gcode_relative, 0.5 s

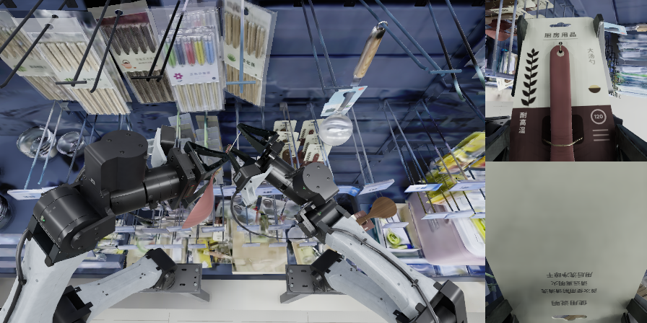R 231 15 1212, 56 79 25, 20 -42 89, 70. L 140 53 1249, 49 -75 -45, 18 -42 89, 70. Camera -102 -6 1707, 49 1 -87, 1 -100 -1

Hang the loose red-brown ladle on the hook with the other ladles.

T1 G91 G1 X0.0 Y0.0 Z0.0 A0.0 B0.0 C0.0 S65.2
T2 G91 G1 X0.0 Y0.0 Z0.0 A0.0 B0.0 C0.0 S94.1
